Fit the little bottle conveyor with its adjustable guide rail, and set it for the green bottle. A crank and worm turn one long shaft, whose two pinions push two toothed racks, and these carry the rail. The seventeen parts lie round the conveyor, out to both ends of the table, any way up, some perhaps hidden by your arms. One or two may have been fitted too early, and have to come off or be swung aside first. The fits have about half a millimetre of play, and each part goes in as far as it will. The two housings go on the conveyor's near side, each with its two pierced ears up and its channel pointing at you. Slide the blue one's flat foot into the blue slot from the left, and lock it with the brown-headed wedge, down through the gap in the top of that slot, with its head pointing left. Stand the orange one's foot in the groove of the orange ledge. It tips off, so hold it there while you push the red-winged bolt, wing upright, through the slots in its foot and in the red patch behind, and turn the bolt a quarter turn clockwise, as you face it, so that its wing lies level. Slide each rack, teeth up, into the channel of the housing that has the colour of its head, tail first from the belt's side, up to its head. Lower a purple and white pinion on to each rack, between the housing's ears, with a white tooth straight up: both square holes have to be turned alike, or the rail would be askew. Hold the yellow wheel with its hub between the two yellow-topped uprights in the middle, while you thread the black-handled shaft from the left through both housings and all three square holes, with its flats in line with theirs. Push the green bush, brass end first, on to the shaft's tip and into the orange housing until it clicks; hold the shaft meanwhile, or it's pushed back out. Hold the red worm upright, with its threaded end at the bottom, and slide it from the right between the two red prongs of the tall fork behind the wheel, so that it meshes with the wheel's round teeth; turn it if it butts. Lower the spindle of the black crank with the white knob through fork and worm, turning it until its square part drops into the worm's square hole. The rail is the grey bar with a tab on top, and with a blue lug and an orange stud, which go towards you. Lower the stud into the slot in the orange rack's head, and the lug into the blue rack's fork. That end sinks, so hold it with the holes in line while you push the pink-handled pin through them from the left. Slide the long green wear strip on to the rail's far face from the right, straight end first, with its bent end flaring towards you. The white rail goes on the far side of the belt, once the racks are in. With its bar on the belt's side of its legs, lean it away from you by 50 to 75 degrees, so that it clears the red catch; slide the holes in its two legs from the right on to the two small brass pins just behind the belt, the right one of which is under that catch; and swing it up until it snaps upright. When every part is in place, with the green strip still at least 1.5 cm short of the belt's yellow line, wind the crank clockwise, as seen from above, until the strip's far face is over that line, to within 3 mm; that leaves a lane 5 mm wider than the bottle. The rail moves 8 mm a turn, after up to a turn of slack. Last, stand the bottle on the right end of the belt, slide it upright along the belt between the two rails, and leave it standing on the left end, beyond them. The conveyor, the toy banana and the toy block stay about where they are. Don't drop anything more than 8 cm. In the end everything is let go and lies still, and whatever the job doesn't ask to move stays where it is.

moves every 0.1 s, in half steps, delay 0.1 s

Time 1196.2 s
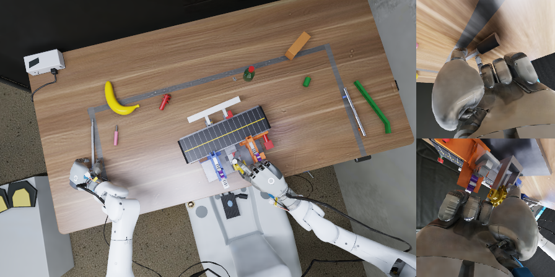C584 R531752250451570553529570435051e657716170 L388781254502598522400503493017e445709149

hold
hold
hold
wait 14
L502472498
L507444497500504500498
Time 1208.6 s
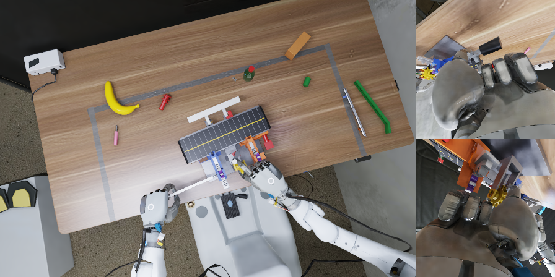C584 R531752250451570552529570435051e657716170 L475752226522596516450497587005e444676097

L509498504
L504498503
hold
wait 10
L506500503
L513500507
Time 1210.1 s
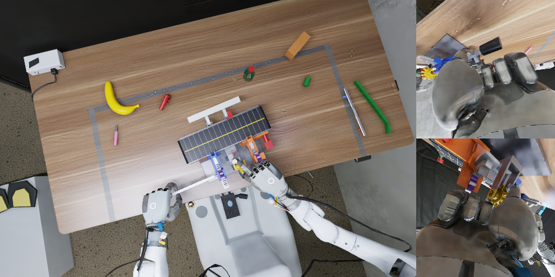C584 R531752250451570552529570435051e657716170 L476752227522596516450497587005e443676099

L519498508
L521498508
L517498509
L517498509e500516508
L513498509e504518503
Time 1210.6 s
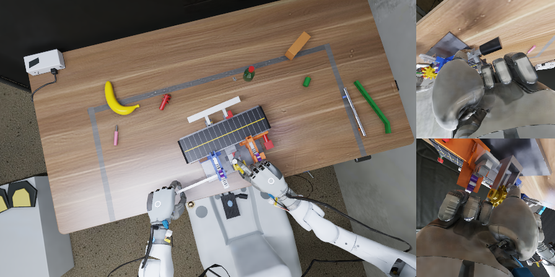C584 R531752250451570552529570435051e657716170 L480752228522596516450497587005e442677102

L511496508
L508496510
L511496508
L505496505
L502498502e505508497
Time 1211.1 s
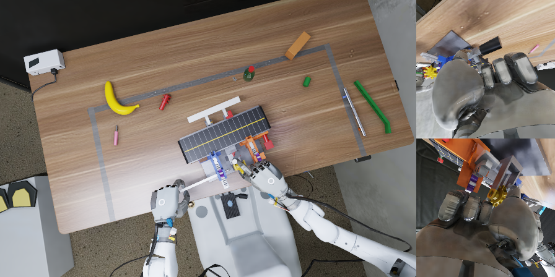C584 R531752250451570552529570435051e657716170 L483752229523596516450497587005e441679104

Le505508495
hold
hold
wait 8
R501500504502496500490
R499500506506494499490
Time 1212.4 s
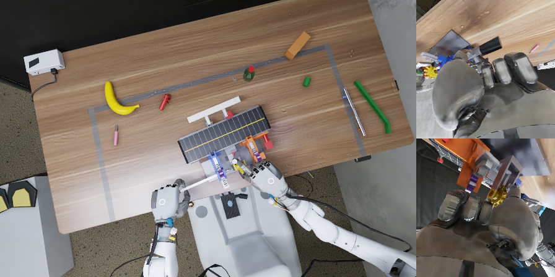C584 R531752250451570552530570435049e657716170 L483752230523596516450497587004e442680103

R502498509506496499460
R504496513504500499462
R504494513502502500464
R504494513502502500464
R506494513504502501466
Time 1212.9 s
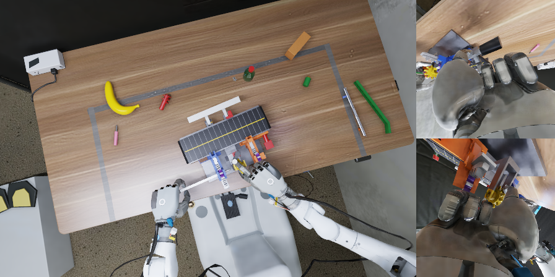C584 R531753249449570551532570436037e658716171 L483752230523596516450497587004e442680103

R506492513504502501466
R506492513504502501466
R506492513
R506492513
R506492513
R506492513
R506492513
R506492513
R506492513 L506500503
R506492513 L511500506
R506492513 L517498509500502502499
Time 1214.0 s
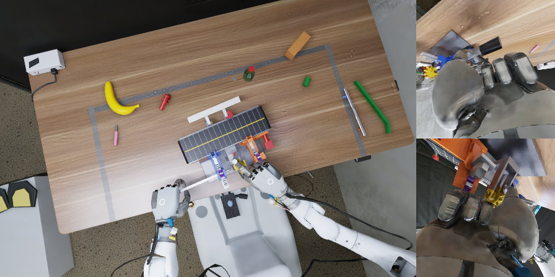C584 R531753249449569551532570437037e658716171 L484752230523596516450497587004e442681104

R506492513 L518498512
R506492513 L513498509e503520507
R506492513 L511496508e508524500
R506492513 L511498506
R506492513 L509498506
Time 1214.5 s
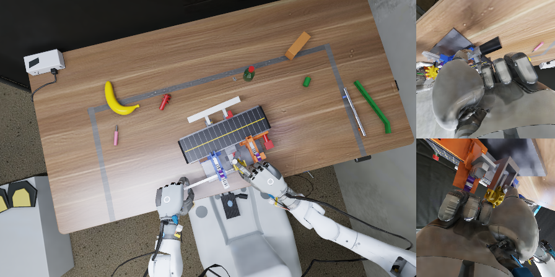C584 R531753249449569551532570437037e658716171 L487752231522596515451497587004e441684107

R506492513 L511496506
R506492513 L515498507
R506492513 L513498507e506522503
R506492513 L505496505e509520496
R505492515 L504498501
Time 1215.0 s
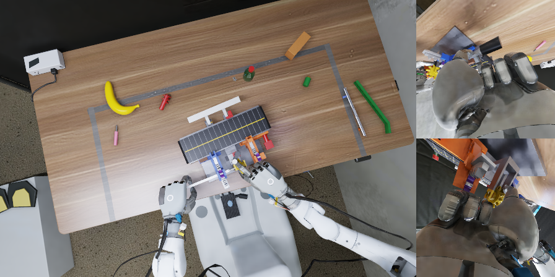C584 R531753249449569551532570437037e658716171 L489752233521597515451497587004e441686108

R505494515 L504498501
R506494513 L504498501
R505492515 L504498501
R505492515 L504498501
R505492515 L504498501
R505492515 L504498501
R505492515 L504498501
R505492515
R505492515
R505492515502504498470
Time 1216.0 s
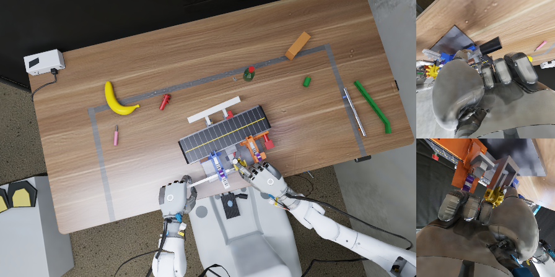C584 R531753249449569551532570437033e658716171 L489751233522596516451497587004e442687108

R505492515502504498470
R506492513504504501470 L510500502
R505492515 L517500505
R506492513 L523500508
R502492511 L525498509
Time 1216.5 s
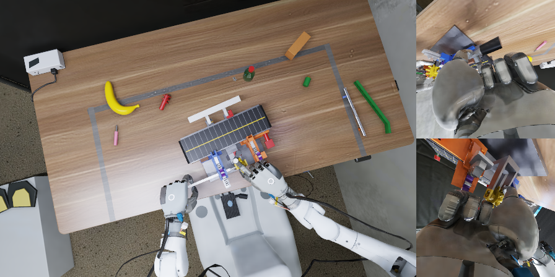C584 R531753250450569552532571437033e658716171 L490752233521596516450497586004e442688109

R499492506 L519498506e507522507
R497492504 L522498504e509524504
R496492501 L526500505
R494492499 L526500503
R494492497 L528498503
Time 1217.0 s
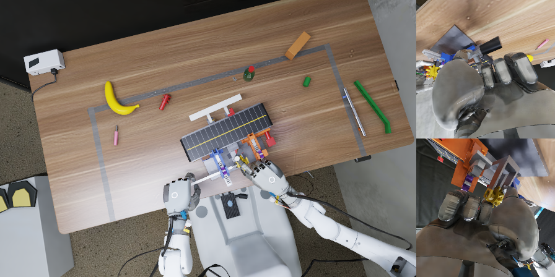C584 R532753251451569553531571437032e658716171 L492752235520597516450496586004e442692112

R493492497 L530500504
R493492497 L528500503
R493492497 L500500500500500500499
R493492497 L500500500500500500499
R493492497 L489502494
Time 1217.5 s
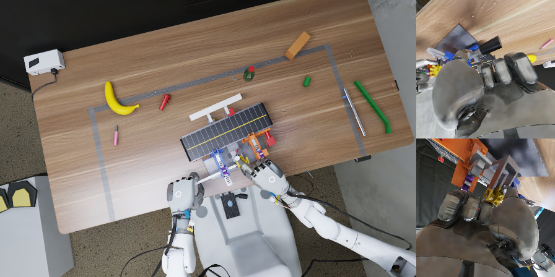C584 R533753251451569553531571437032e658716171 L495751236521596517450496587004e442693114

R493494497 L491506492
R493494497 L491508492e501496492
R493494497 L493508495
R493492497 L495508495
R493492497 L494508497
